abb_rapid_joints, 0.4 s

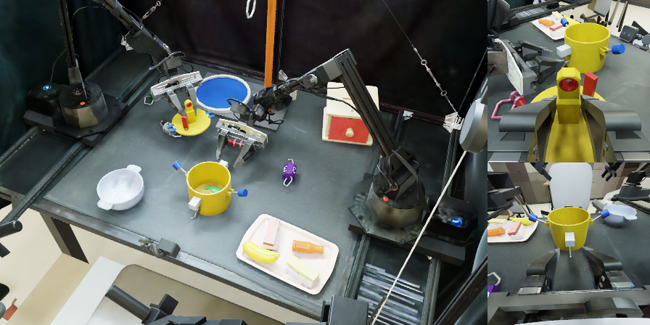R joints -24 46 -1 -113 -93 42, -26 -23 53, -97 7 -24, 8 100 -2, 45. L joints 44 7 50 -83 66 146, 54 129 111, -59 -71 -38, -76 64 -3, 24. Camera -772 -386 948, 62 26 -74, 39 -92 0
T_ROB_R: MoveAbsJ [-24.0,46.5,-1.0,-112.9,-92.6,42.2], vmax, fine, tool0;
T_ROB_R: g_MoveTo 45.3;
T_ROB_L: MoveAbsJ [44.0,7.5,50.2,-82.9,66.3,146.0], vmax, fine, tool0;
T_ROB_L: g_MoveTo 23.7;

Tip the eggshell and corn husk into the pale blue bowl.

T_ROB_R: MoveAbsJ [-21.8,43.6,1.7,-110.6,-90.8,41.0], vmax, fine, tool0;
T_ROB_R: g_MoveTo 46.4;
T_ROB_L: MoveAbsJ [44.3,8.8,50.5,-82.3,66.4,145.4], vmax, fine, tool0;
T_ROB_L: g_MoveTo 0.0;
